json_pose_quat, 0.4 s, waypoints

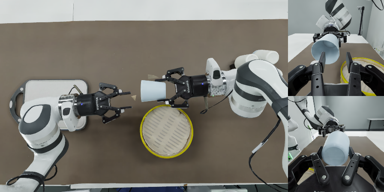R 538 -28 257, -10 99 -6, 100 9 -3, 67. L 506 74 270, 9 -100 0, -100 -9 0, 44. Camera 457 11 896, 10 1 -99, -2 -100 -2
{"right": {"position": [0.538, -0.028, 0.257], "rotation": [0.516, -0.497, -0.530, -0.454], "gripper": 0.067}, "left": {"position": [0.506, 0.074, 0.270], "rotation": [0.476, 0.521, -0.479, 0.522], "gripper": 0.044}}

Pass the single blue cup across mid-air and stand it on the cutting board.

{"right": {"position": [0.550, -0.022, 0.268], "rotation": [0.522, -0.478, -0.521, -0.478], "gripper": 0.027}, "left": {"rotation": [0.475, 0.521, -0.479, 0.523], "gripper": 0.045}}
